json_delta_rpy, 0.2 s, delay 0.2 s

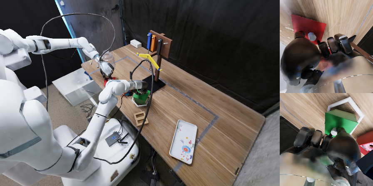R 504 -69 94, 20 -10 -97, -98 6 -20, 23, tips -22 -144 243, -21 -179 243, -5 -142 145, 21 -138 143, 37 -147 131. L 417 276 27, 8 5 -100, 53 -85 0, 53, tips -48 136 233, -48 201 231, -20 154 132, 0 155 130, 15 166 116. Camera 142 -497 750, 40 50 -76, 77 -64 -1

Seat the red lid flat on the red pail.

{"right": {"grip": 0.00}, "left": {"position": {"x": 0.4, "y": -0.2, "z": 0.1}, "rotation": {"roll": 0.3, "pitch": 0.2, "yaw": 0.0}, "grip": 0.00, "thumb": {"thumb_x": 0.4, "thumb_y": 1.1, "thumb_z": -0.4}}}
